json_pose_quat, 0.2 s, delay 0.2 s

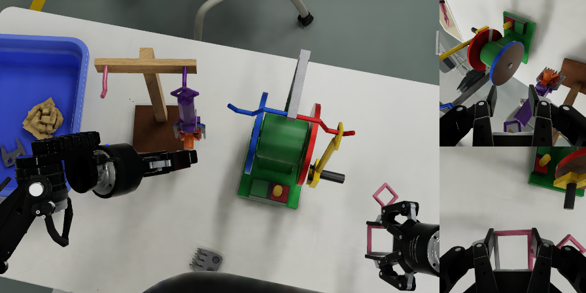R 309 -184 134, 17 42 -89, 95 16 26, 54. L 338 165 231, 51 -52 -68, -5 77 -63, 48. Camera 78 32 1034, 35 9 -93, 25 -97 0
{"right": {"position": [0.309, -0.184, 0.134], "rotation": [0.066, -0.609, -0.759, -0.222], "gripper": 0.054}, "left": {"position": [0.338, 0.165, 0.231], "rotation": [0.244, -0.111, 0.910, -0.318], "gripper": 0.048}}

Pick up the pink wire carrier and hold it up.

{"right": {"position": [0.293, -0.139, 0.173], "rotation": [0.063, -0.425, -0.852, -0.299], "gripper": 0.013}, "left": {"position": [0.308, 0.144, 0.254], "rotation": [0.063, -0.235, 0.872, -0.426]}}
